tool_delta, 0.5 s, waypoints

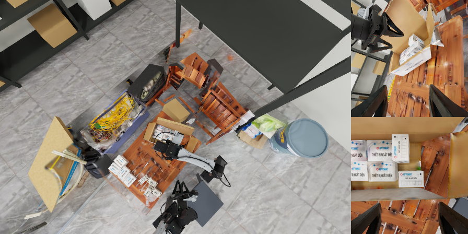R -2 1083 80, 7 96 26, 94 3 -35, 70. L 35 1059 -148, -7 31 95, 60 77 -21, 50. Camera 1255, 0 97 24, 100 0 0

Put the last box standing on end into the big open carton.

R502497480506500501501 L500500500500500500501
